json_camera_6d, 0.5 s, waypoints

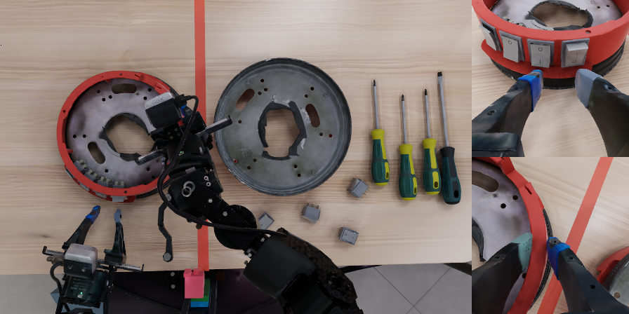R -103 -79 734, -24 -65 72, 92 -40 -5, 13. L -223 96 742, 16 -92 36, 98 19 4, 29. Camera 808, 4 0 -100
{"right": {"position": [-0.103, -0.079, 0.734], "rotation": [-0.317, -0.652, -0.689, 0.917, -0.397, -0.047], "gripper": 0.013}, "left": {"position": [-0.223, 0.096, 0.742], "rotation": [0.104, -0.348, -0.932, 0.982, 0.186, 0.040], "gripper": 0.029}}

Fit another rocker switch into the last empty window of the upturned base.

{"right": {"position": [-0.103, -0.069, 0.744], "rotation": [-0.331, -0.676, -0.658, 0.912, -0.408, -0.039], "gripper": 0.000}, "left": {"position": [-0.220, 0.079, 0.739], "rotation": [0.095, -0.344, -0.934, 0.980, 0.199, 0.027], "gripper": 0.028}}
